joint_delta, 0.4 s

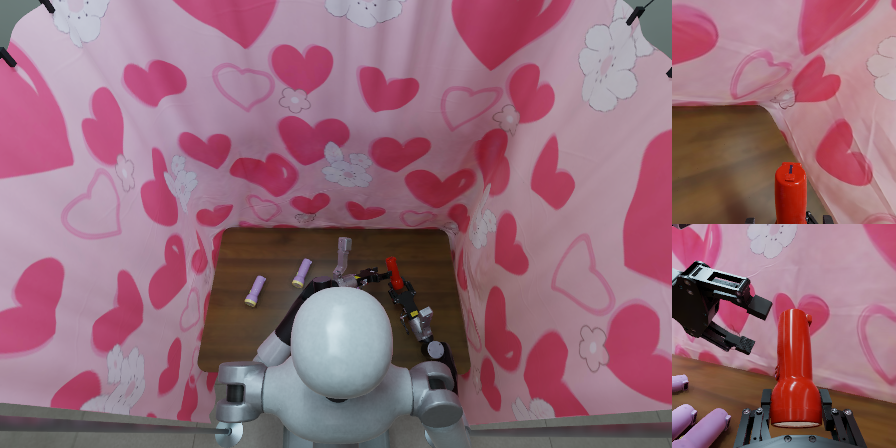R joints -27 21 2 -94 25 -35 26, 394 -220 122, 88 43 20, 44 -90 2, 45. L joints -16 3 37 -105 -70 48 26, 413 -154 186, 46 -79 -41, -47 -60 65, 65. Camera -90 7 1364, 51 0 -86, 1 -100 0

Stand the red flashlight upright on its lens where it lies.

R500500500500500500500489 L436481559599491428480499
